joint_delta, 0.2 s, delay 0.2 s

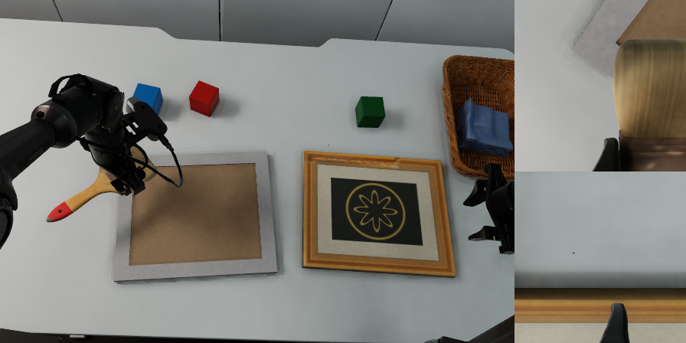R joints -38 108 -63 10 53 51, 274 -462 66, 0 16 -99, -100 5 1, 63. L joints -18 110 -73 3 60 29, 336 211 107, -5 9 -99, -76 -65 -2, 73. Camera 3 1 852, 42 -5 -91, 0 -100 6

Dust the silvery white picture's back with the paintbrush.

R500500500500500500501 L622681190385502560460
